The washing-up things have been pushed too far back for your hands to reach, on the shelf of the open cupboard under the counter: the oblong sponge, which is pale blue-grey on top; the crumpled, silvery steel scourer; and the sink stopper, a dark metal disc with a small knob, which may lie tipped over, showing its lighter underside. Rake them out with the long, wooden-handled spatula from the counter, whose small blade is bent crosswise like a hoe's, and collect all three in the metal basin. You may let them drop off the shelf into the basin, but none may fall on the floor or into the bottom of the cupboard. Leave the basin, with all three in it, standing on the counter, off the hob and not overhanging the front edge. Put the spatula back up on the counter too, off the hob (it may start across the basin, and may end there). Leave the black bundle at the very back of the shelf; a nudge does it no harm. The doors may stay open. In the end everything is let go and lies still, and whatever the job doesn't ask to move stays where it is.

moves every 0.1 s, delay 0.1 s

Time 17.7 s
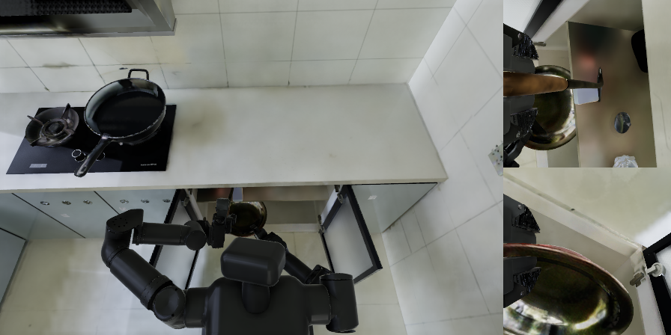C558 R497888384466578552454438564015e561788294 L465814377501578562600505492027e388727321

R505501501e508498506 L502501475
R503501501e508497508 L502501476
R503499502 L502501476
R500498501 L504498478
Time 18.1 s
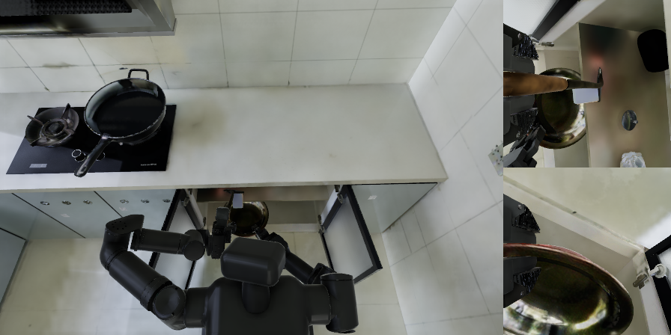C558 R499889384467579552455438565015e563787295 L465814367501578562600505492027e387729318

L504494481
R502501501 L508484495500503501490
L511476508500505502490
R507500500 L518474521505510506490
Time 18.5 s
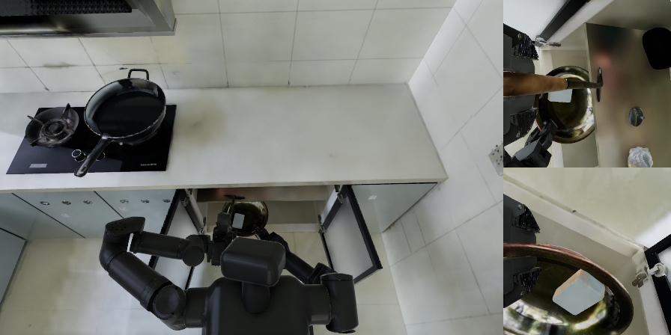C558 R499888384467579552455438565015e564787295 L468810362501579561599507489027e388727320

R513500500500501500490e513498503 L523478525508514510490
R522501499500503500490e520497501 L522485528508517514490e529477532
R527500500501503499490 L520486532508517515490e531473531
R521499500 L519487535509517515490
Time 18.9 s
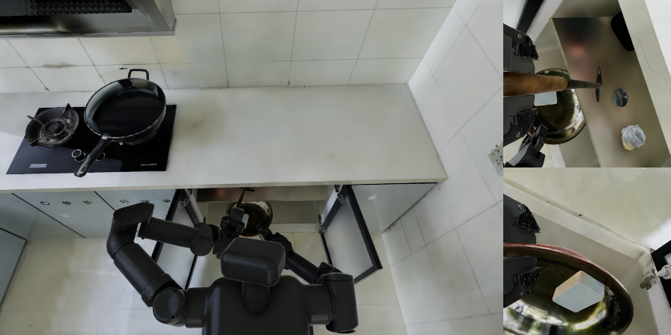C558 R507888384469579553457438566015e569787295 L477803371504573568592525468027e397720329

R515499499 L518488536510516514490
R506499500 L514496542510513511490
R502499501 L511503546511510509490
L505515548511505505490
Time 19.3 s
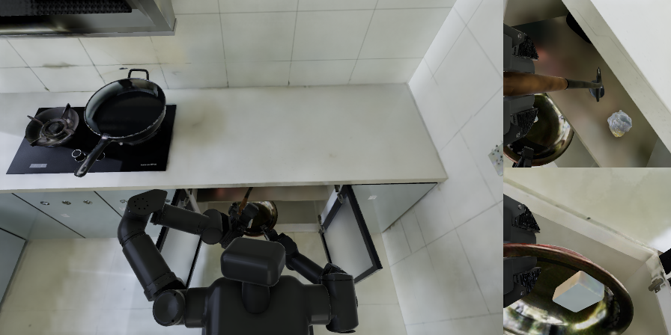C558 R511888384469579553457438566015e572786294 L484801383507566575580541456027e406715336

L503524548511502501490
L500532546509500499490
L501534544508499497490
L501532534503496493490
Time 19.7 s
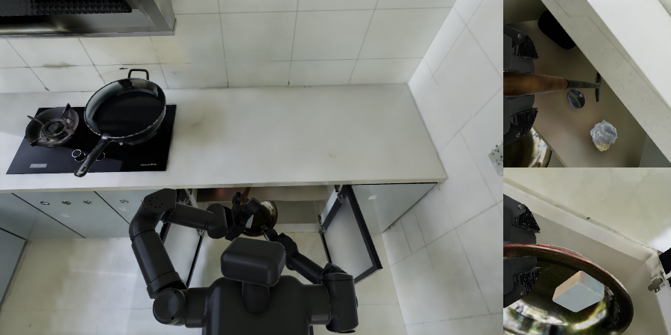C558 R511888384469579553457438566015e572786294 L487810401510554583578547460027e412722339

L500532523498494489490
L500526514495493487490
Re503498505 L499520510493493486490
Re504498505 L497518509493493486490
